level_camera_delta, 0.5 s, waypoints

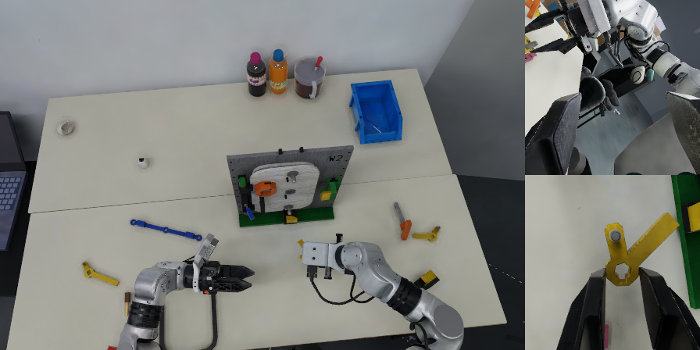R 106 935 242, -47 85 23, 8 -22 97, 23. L -50 838 169, 100 -2 -6, -5 -84 -54, 61. Camera 1017, -2 90 44, 100 2 0

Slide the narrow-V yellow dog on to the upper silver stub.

R481432529533544547488 L500500500500500500501
